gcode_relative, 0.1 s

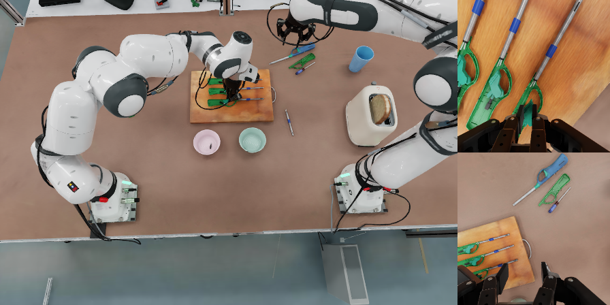R 496 -236 296, -1 0 -100, -27 -96 0, 51. L 402 10 58, -8 13 -99, -87 -48 1, 16. Camera -230 25 1098, 33 0 -94, -4 -100 -1

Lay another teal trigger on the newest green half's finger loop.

T2 G91 G1 X0.0 Y0.0 Z0.0 A0.0 B0.0 C0.0 S0.0
